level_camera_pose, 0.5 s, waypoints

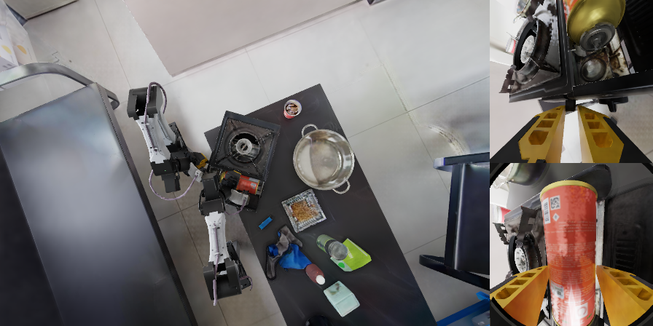R -22 1133 30, 48 78 40, -21 54 -81, 65. L -162 1146 124, 72 66 20, -31 57 -76, 15. Camera 1217, 1 99 10, 100 -1 0
R494783257548578540479554419065 L459786281572566520469557424015

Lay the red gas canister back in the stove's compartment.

R494785257547578541480555419024 L459787281572567520468557424011
